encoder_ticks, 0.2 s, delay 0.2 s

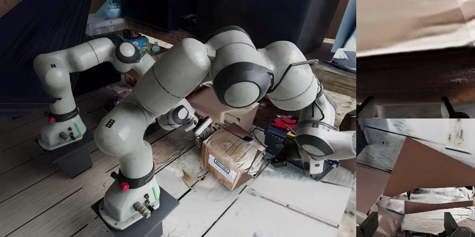R joints -64 42 22 -102 29 117 16, 508 -562 257, 23 67 -70, -94 -3 -34, 88. L joints -9 79 -41 -92 -20 195 118, 552 -242 94, 25 -62 -74, -90 14 -42, 88. Camera -296 -744 921, 61 56 -56, 68 -74 0
1315,2530,2299,883,2379,3378,2234,88,1945,2944,1586,998,1820,4263,3393,88

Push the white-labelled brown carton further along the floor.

1300,2465,2371,816,2398,3411,2040,88,1843,2955,1602,1082,1784,4243,3353,88
